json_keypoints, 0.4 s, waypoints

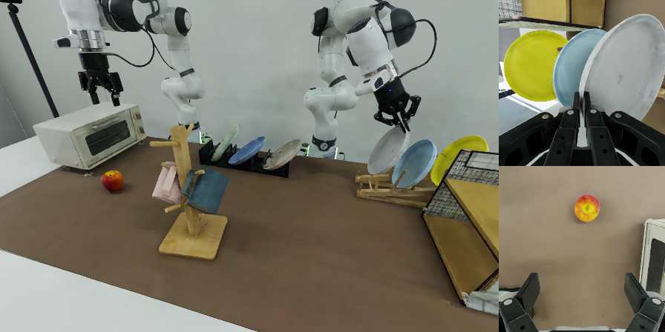R 567 -356 308, 6 2 -100, -6 -100 -3, 88. L 389 605 260, 3 58 -82, -1 -82 -58, 7. Camera 1190 318 529, -83 -23 -51, -27 96 0
{"right": {"points": [560.0, -358.4, 427.4, 570.8, -301.9, 309.0, 563.9, -409.8, 306.3]}, "left": {"points": [385.3, 536.1, 358.4, 388.9, 594.3, 252.7, 389.0, 616.1, 268.1]}}

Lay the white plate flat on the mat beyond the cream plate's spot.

{"left": {"points": [384.6, 522.7, 393.7, 386.8, 580.2, 287.9, 387.5, 597.1, 299.1]}}
